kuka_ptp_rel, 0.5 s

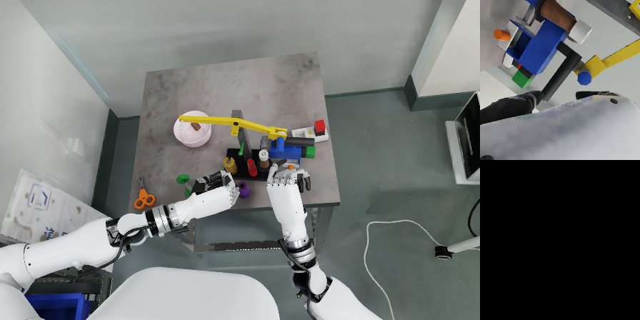R joints -26 -29 52 -113 134 38 23, 479 -100 175, 96 4 -29, 23 54 81, 35, tips -39 122 190, -44 175 208, -50 121 152, -70 125 143, -91 130 136. L joints -74 55 -85 -119 -106 2 -1, 464 65 132, 87 -17 -46, -21 -98 -3, 26, tips 22 97 202, 22 160 213, 33 118 159, 55 122 155, 77 127 151. Camera 123 -129 908, 44 18 -88, 9 -98 -15

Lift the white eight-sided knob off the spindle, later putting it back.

R: PTP_REL {A1 -3.56, A2 -5.04, A3 1.77, A4 8.97, A5 2.21, A6 2.10, A7 -16.53}
R: GRIP(40.7)
L: GRIP(32.3)
